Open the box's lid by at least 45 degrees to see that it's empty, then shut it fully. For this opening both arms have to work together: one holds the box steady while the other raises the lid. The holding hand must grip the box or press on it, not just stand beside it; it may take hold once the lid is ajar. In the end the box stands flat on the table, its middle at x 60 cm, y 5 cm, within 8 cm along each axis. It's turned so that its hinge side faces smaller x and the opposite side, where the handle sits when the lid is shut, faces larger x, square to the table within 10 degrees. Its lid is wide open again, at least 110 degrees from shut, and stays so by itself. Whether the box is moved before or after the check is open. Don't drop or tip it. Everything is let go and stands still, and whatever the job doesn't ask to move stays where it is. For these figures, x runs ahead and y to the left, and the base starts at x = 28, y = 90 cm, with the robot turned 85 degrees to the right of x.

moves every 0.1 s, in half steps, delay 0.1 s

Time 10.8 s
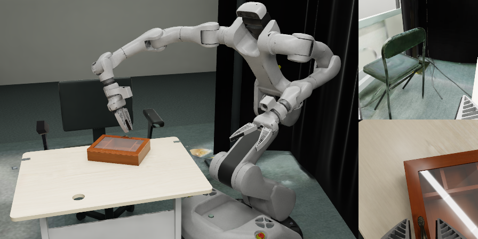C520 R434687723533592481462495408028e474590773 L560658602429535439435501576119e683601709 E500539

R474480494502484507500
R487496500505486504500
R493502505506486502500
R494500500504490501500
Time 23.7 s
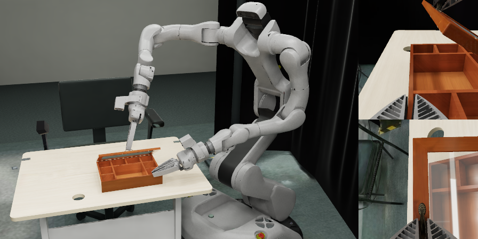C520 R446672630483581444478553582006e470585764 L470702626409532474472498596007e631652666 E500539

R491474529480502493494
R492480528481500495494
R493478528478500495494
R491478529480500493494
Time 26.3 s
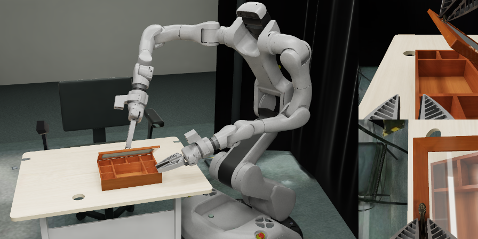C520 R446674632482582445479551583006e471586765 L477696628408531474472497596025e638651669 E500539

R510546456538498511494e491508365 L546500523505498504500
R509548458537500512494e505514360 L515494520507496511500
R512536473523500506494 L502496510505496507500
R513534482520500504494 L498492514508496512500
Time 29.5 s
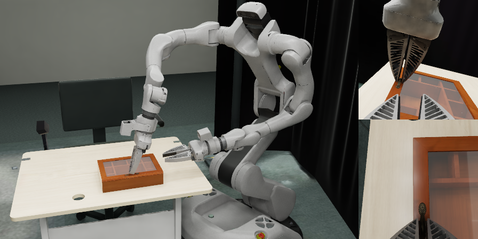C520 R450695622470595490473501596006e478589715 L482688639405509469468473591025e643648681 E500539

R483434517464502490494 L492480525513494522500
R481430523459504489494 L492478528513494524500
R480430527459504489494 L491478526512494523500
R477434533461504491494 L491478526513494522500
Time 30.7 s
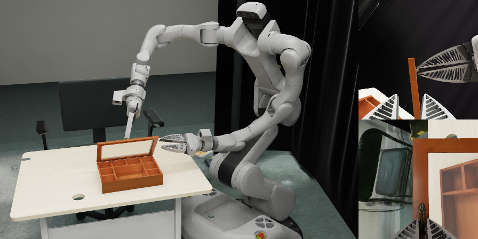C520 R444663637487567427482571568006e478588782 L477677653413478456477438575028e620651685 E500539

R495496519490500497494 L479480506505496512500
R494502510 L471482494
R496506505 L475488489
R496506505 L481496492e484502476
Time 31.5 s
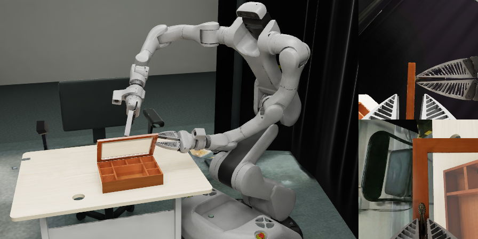C520 R444662640488562423483575563006e480588786 L471672652416474453480433572028e608651679 E500539

R497504503 L488500498
R499504502 L488500498
L491500498500502500472e491502482
Re497488497 L496502499500502500472e493502481
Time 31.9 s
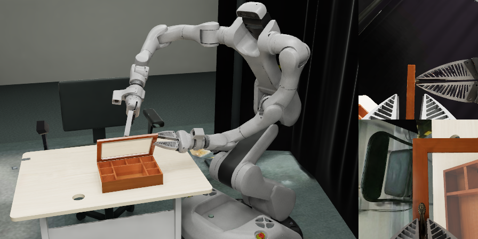C520 R443662640488562423483575564006e480588786 L469672652416474453480433572020e607651678 E500539

Re497488497 L500500494497500500489
R500494497 L500494494497500500491
R501496498 L501494496499500502491
L501494496499500502491
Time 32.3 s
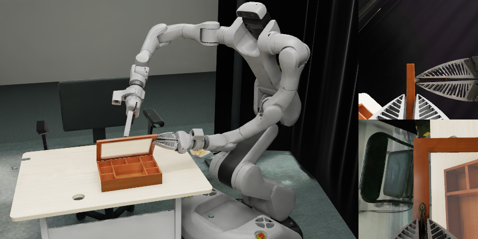C520 R443663640488563423483575564006e480587786 L469673652415474454481434572010e606651676 E500539

R504498498 L501496498
L501496498
L501496498
hold
R501500498501500498520
R501500498501500498520
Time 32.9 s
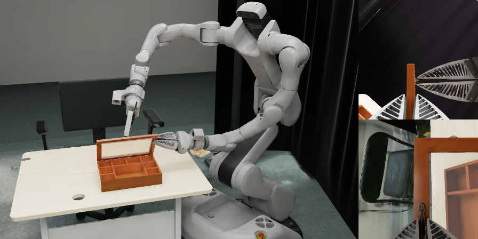C520 R443662640488563423483575564007e480587786 L469672651415474454481434572010e606651676 E500539

R501498498500500500517
R497496497
R497496497
R496498499
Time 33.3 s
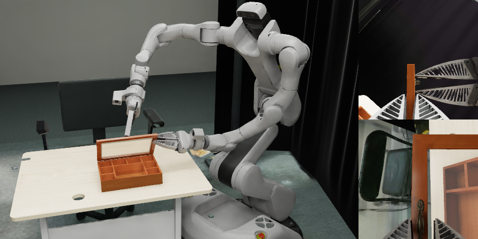C520 R444663640488563424483575564024e480586786 L469672651416473453481434573010e606651676 E500539

hold
R498482509500500500505
R500464518500500500505
R503442518500500500514 L498500506497500497491
R503428515500500500512 L498496509493500496491
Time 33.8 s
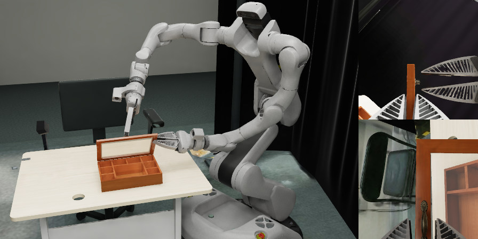C520 R444658643488564424483574565030e481586788 L469672651416473454481434573010e606651676 E500539

R503426513499500502507 L498496509491500498491
R502426510499498502517 L495494512488500498491e488500490
R504426508498498499517 L493490515485498496491
R501420508498500499510 L493486518484500494491
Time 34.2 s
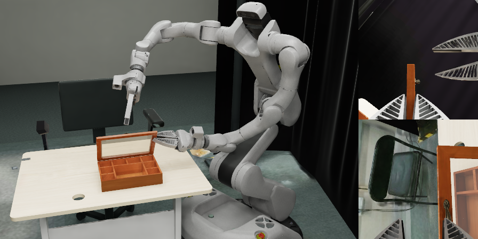C520 R445647646489564424484574565048e483583792 L468670654415471456480441578010e605651675 E500539

R485412496496500505500 L497492510488500495491
R481398492494500508516 L494494516483500496491e495500488
R498422506499500502516 L491490526475498492491e490500487
R491410498496500505510 L491490524478498492491
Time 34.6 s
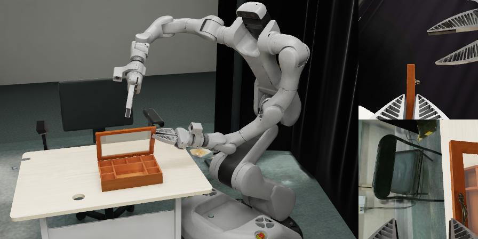C520 R445636648489565424485574565063e485577793 L467667658414469460478452585010e605651674 E500539

R491420498496500505513 L490490528474500491491
R499440504499500502512 L489490538466500490491
R497458503499498502507 L488492542464500490491
R497478500 L487496544464500490491
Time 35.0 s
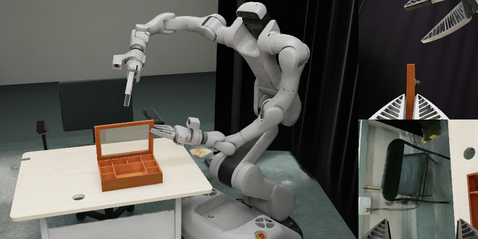C520 R445623648488563424484575564078e486574794 L465664666412466467476473593010e606652672 E500539

L485500542463498488491
L485502542463498488491
L487508541463498488491e504502483
Re502482501 L488512539462498489491e501502480
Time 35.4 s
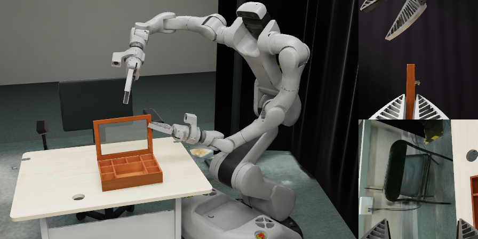C520 R444621648488563423483575564079e485573794 L462663676409465477475501597010e608652672 E500539

Re502480501 L486514538459498489491
R492478494 L486516538462498489491
L485518540463498488491
R500510503 L488522539463498488491
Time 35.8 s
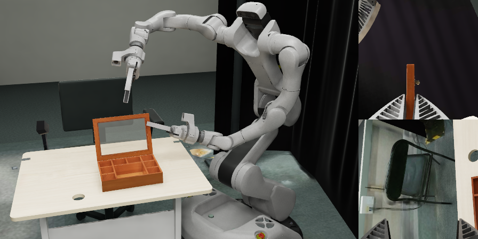C520 R445620648489563423482575564079e485571794 L460665685407467486476530592010e608652670 E500539

R499506502 L489526538464498490491
L489530535464498490491e492500491
L487532534462498489491
L487534531461498488491
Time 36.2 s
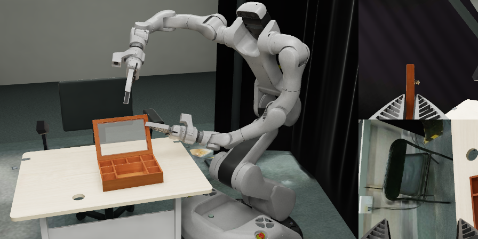C520 R445621648489563423483575564079e485570794 L458670694404471495479554581010e608652670 E500539

L488538527462498489491
L489540525462498489491
L489542522462498489491
L488544521462498489491
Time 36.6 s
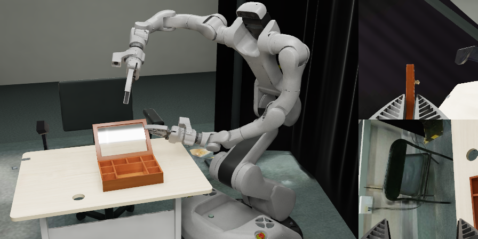C520 R445621648489563423483575564079e485570794 L456677701403478502484576563010e607652669 E500539

L490546518462498489491
L491546516462498489491
L492544509464498490491
L493538505471498491491
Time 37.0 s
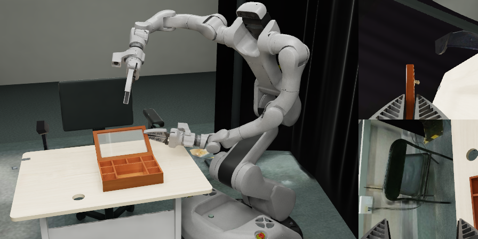C520 R445621648489563423483575564079e485570794 L454686706401486507490591540010e605652670 E500539

L493532502477498493491
L496518499485498496491
L497514497488500495491
L497516497487500497491
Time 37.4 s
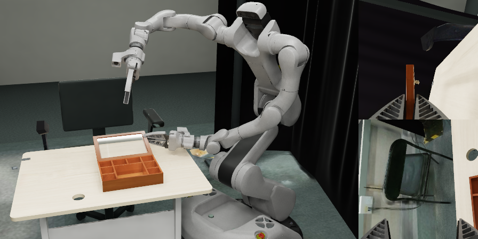C520 R445621648489563423483575564079e485570794 L454691708401491508494596527010e603651670 E500539

L498518499488498498491e485496493
L498514499491498498491
L497510495491498498491
L498512493491498498491
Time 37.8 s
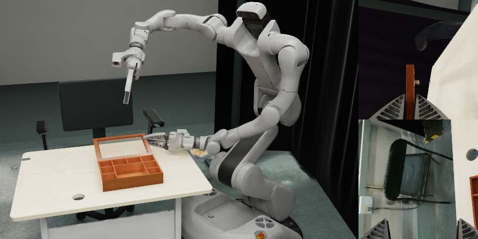C520 R445622648489563423483575564079e485570794 L454694709401494509496598520010e601651669 E500539

L498512496491498498491
L498512496491500498491
L498508496494500498491
L498504496
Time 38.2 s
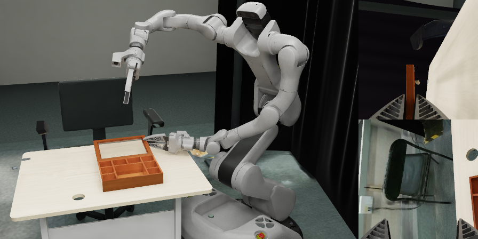C520 R445622648489563423483575564079e485570794 L453696709401495509497599514010e600651669 E500539

L498500496
L500500494
L500502494
hold
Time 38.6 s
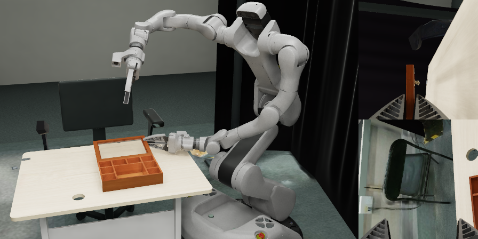C520 R445621648489563423483575564079e485570794 L453696708401496509497599514010e600651669 E500539

hold
hold
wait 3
L500498500500498500517
L500498500500500500517
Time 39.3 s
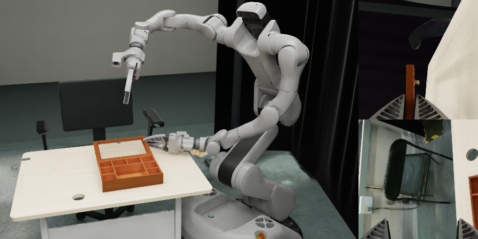C520 R445621648489563423483575564079e485570794 L453696708400496509497599513010e600651669 E500539

L500500503500500500515
L502502504
hold
hold
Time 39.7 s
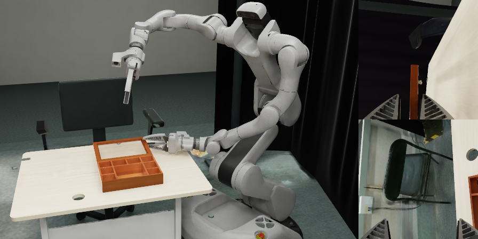C520 R445621648489563423483575564079e485570794 L453696708400496508497599513024e600651669 E500539

hold
L510500501
L520500498
L538506495
L551508496
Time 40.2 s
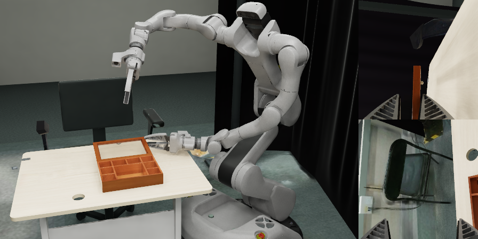C520 R445621648489563423483575564079e485570794 L456695708400495508497599514024e604651669 E500539

L540484499499506489517
L523460501497510479517
L517430499495514472529
L517422501494518466522
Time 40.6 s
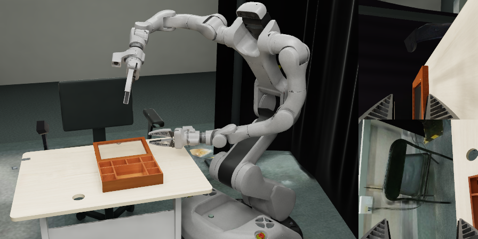C520 R445621648489563423483575564079e485570794 L461691708401506513508599512043e616653663 E500539

L516410503494520466532
L514406499493518468522
L507438495496510483512
L498470496
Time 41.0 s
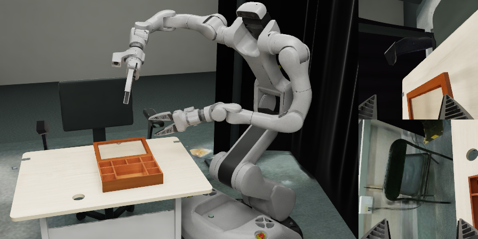C520 R445621648489563423483575564079e485570794 L464676710408530524532595507077e622652654 E500539

L498502496
L498502496
L498502496
L500502497
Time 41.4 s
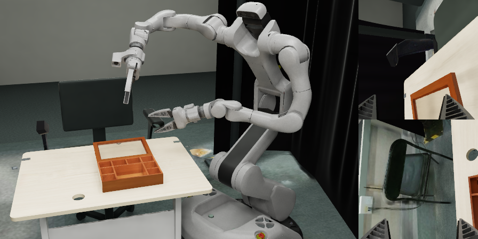C520 R445621648489563423483575564079e485570794 L464674709408530525532594506078e622652653 E500539

hold
hold
hold
hold
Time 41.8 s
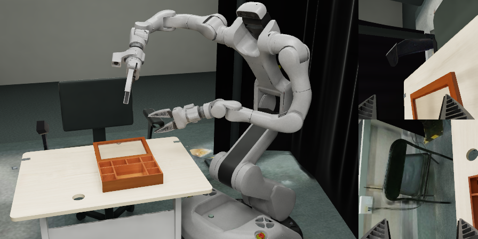C520 R445621648489563423483575564079e485570794 L464674709408530525533594506078e621652653 E500539

hold
hold
hold
hold
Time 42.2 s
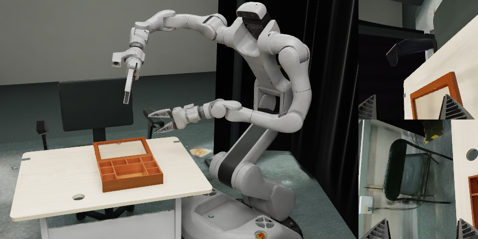C520 R445621648489563423483575564079e485570794 L464674709408530525533594506078e622652653 E500539

done
